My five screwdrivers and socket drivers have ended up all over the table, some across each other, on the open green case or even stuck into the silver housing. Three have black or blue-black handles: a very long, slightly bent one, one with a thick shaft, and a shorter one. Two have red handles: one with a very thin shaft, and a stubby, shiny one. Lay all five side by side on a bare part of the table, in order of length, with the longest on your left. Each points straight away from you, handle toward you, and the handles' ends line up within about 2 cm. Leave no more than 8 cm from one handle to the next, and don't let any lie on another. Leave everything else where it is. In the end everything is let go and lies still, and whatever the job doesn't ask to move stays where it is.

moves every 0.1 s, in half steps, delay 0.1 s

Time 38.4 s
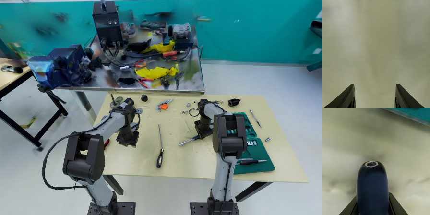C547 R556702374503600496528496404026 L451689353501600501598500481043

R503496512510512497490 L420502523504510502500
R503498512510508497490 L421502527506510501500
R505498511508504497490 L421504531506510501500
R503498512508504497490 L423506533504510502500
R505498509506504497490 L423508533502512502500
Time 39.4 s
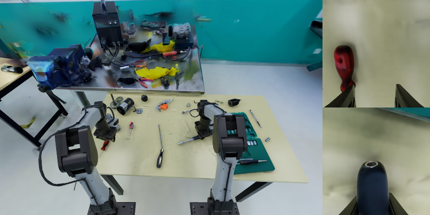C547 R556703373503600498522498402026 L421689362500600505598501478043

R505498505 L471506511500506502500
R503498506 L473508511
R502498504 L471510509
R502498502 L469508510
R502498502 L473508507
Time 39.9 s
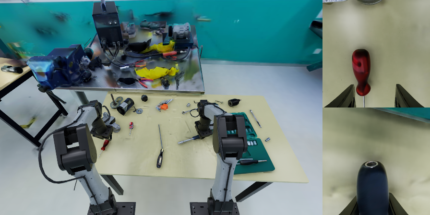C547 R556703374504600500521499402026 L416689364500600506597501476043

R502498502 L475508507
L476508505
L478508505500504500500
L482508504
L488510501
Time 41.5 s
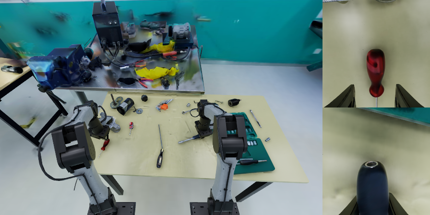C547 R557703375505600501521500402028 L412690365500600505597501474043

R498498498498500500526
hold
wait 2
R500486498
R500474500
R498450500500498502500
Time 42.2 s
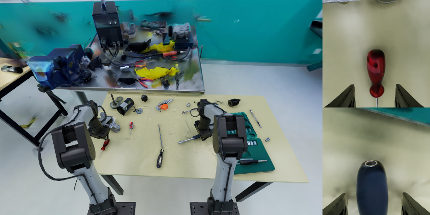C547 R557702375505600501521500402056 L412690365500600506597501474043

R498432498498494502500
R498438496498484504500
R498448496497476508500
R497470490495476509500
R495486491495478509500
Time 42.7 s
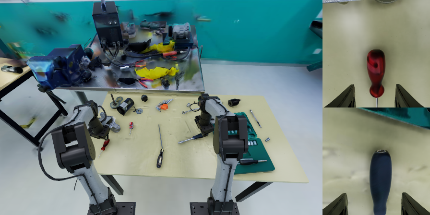C547 R557693377504600501527500404056 L412690365500600506597501474043

R495494493495438507500
R497496494496396504500
R498496498498362504500
R500496500498346502500
R500496500498336502500
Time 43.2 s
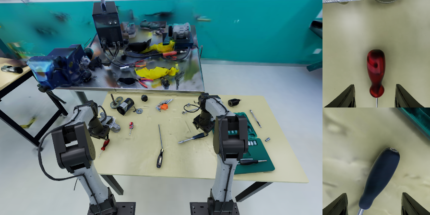C547 R555692377502600499568498427056 L412690365500600506597501474043

R500496500498332502500
R500496500498330502500
R500496502500328502500
R500496502500328502500
R500496502500328502500
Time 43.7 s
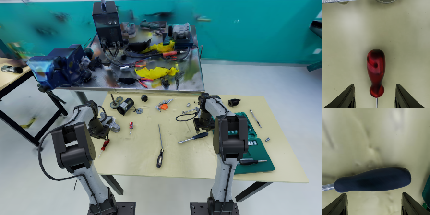C547 R554692377503600499598498517056 L412690365500600506597501474043

R500496502500328502500
R500496502500328502500
R500496502500328502500
R500496502500328502500
R500498504500370504500
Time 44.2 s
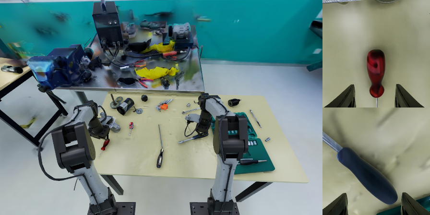C547 R553692376503600500537499593056 L412690365500600506597501474043

R500498504500412504500
R500514504500440504500
R500530502500452504500
R500532502500466504500
R502540496498478504500
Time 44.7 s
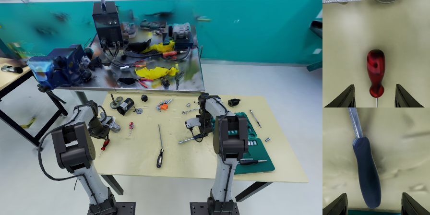C547 R553693376502600501488499599056 L412690365500600506597501474043

R502540498498488504500
R502542496496492504500
R502542496496494504500
R502542496496496504500
R501542492495496505500
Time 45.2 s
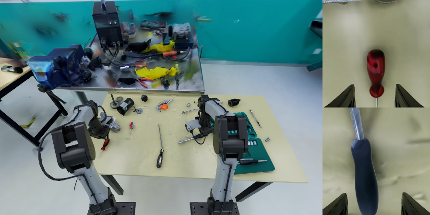C547 R553696376502600503481497598056 L412690365500600506597501474043

R501544492495498505500
R501544492495498505500
R501540490493498505500
R501534490493498505500
R501528490493498505500
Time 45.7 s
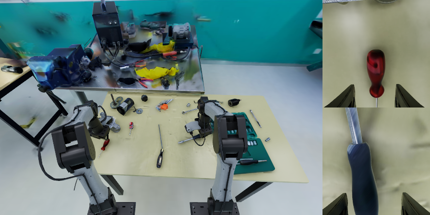C547 R553699376502600503480497598056 L412690365500600506597501474043

R501526490495498505500
R501526490495498505500
R501526490493498505500
R499522490493498505500
R497514494496498504500
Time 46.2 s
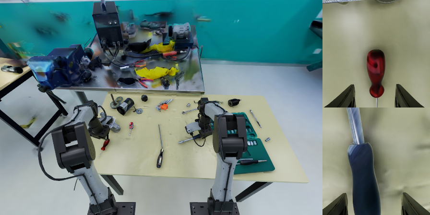C547 R553701376502600502480499598056 L412690365500600506597501474043

R496504496
R496500498
R498496500
R498496500
R500496500
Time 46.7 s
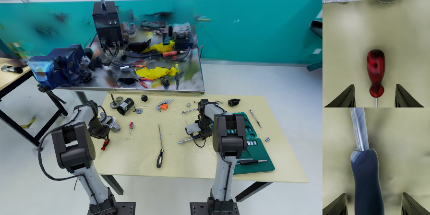C547 R553703375500600500479500598056 L412690365500600506597501474043

R500496500
R500496502
R500496502
R500496502
R500496502
R500496502
R500496502
R500496502
R500496502
R500496502
R500496502
R500496502
R500496502
R500496500500502500460 L500500500500500500509
R500496502500502500460 L500500500498500500509
R500496502500500500463 L500500500500500500505
R500496502500500500475
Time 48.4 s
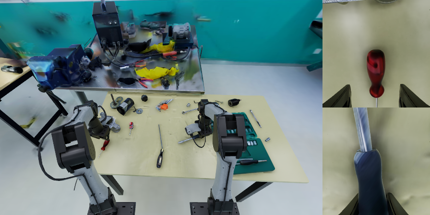C547 R553703375500600500479500598026 L412690365500600506597501474051

R500496502500500500475
R500496502500500500475
R500496502
hold
R500490500
R500482498
R500468498500504500490
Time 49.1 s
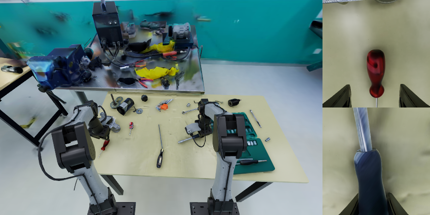C547 R553702375500600500479500598026 L412690365500600506597501474051

R500454496500506500490
R495446493500520500490
R493442489500532500490
R484448482500544500490
R477456473498552500490
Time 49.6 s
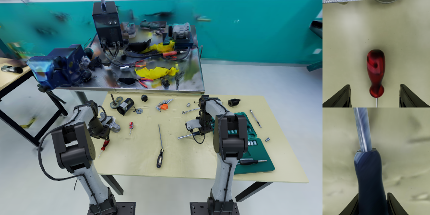C547 R553695376500600501489499599026 L412690365500600506597501474051

R464466464498556500490
R453474459498556498490
R446486450498558498490
R443496442496560498490
R443502440496560498490
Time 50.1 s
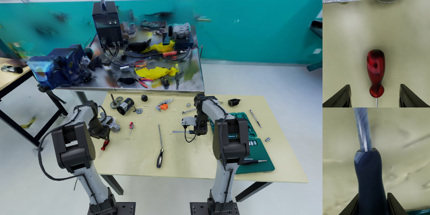C547 R545689371500600501521499598026 L412690365500600506597501474051

R443502446498562498490
R444502448500562498490
R444502450502564498490
R444502452502564500490
R444502454504564500490
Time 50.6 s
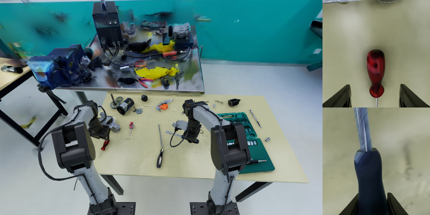C547 R533689360501600497553502585026 L412690365500600506597501474051

R443504458504564500490
R441504459504564500490
R441506459504564500490
R441506459504564502490
R441508459506564501490
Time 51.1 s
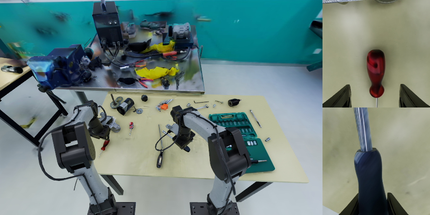C547 R522689350502600497579500562026 L412690365500600506597501474051

R441510459506564501490
R443516462506564501490
R448520466504564502490
R459528475504566504490 L500504500
R464534482506566503490 L500508500
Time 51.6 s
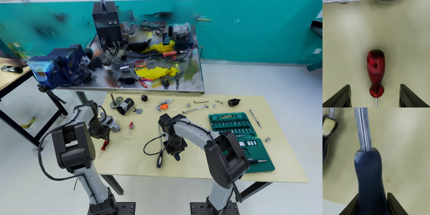C547 R512690342503600497595498531026 L412690365500600506597501474051

R475544489506560503490 L500526502
R477544497506552503490 L500542500
R484538502506540503490 L502544500
R487536506506526501490 L500542500
R491536505504514502490 L499534506
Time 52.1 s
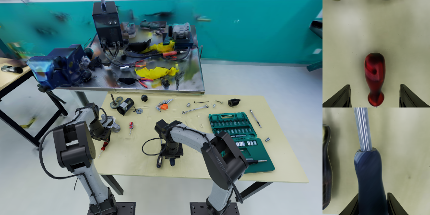C547 R509695339501600497600499499026 L412694365500600505597501474051

R492538503502508500490 L499532506
R494538503 L500530504
R496538502 L500528502
R496536500 L500524500
R498534498 L500524500
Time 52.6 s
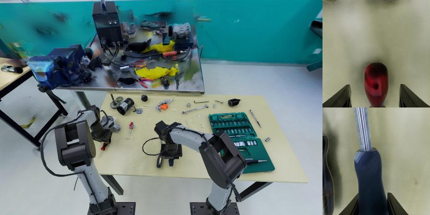C547 R508698339500600499600500494026 L412699366500600506597501474051

R498534498 L500524500
R498532498 L500522500
R498530498 L500516500
R498528498 L500512498
R500526498 L502510496
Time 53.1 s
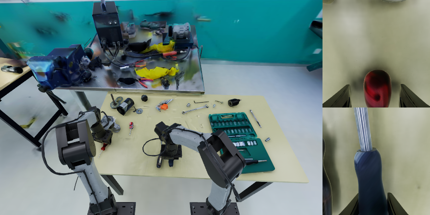C547 R508700339500600499600500493026 L412701366500600506597502474051

R500524496 L502510496
R500524496 L502508496
R500520498 L502506496
R500512500 L502504498
R500504504
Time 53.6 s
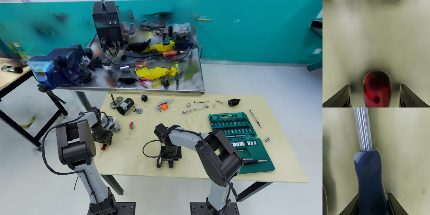C547 R508703339501600498600499494026 L412702366500600506597501474051

hold
hold
hold
hold
R502498500500502498519 L500500500498498500460
